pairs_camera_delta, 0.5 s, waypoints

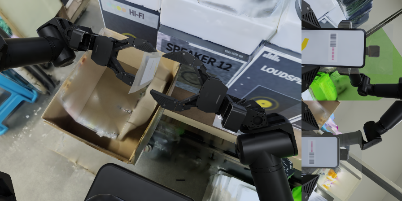R 12 -69 530, -92 -37 13, 32 -90 -29, 90. L 5 -88 586, 92 37 -13, -33 90 28, 74. Camera 913, 0 -34 -94

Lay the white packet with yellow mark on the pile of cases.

R: position x=-19 y=-8 z=+2 rotation rx=-0.3 ry=+0.2 rz=+0.5 grip=+1 | L: position x=+0 y=-1 z=+0 rotation rx=+0.0 ry=+0.1 rz=-0.1 grip=-12
